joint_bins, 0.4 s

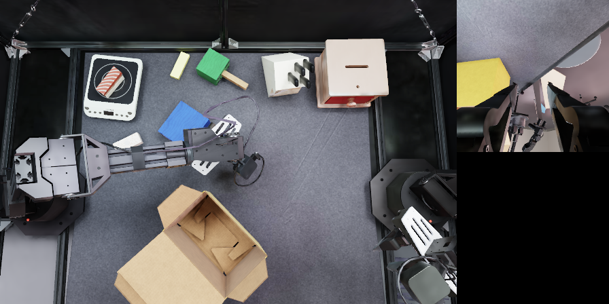R joints 41 -53 44 -5 69 6, -116 -305 234, -29 40 -87, -82 -58 0, 33. L joints 10 36 -14 17 87 42, 149 62 41, 22 35 -91, 82 -57 -2, 24. Camera -3 -1 857, 14 0 -99, 0 -100 0

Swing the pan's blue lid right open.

128 128 127 128 128 128 159 153 87 166 89 90 160 0
